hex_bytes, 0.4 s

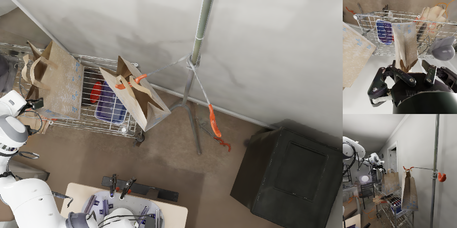R -591 1122 226, 4 90 43, -100 1 8, 87. Camera 1469, 0 99 14, 100 0 0

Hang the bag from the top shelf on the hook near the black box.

7F77FA85E8017B5810002
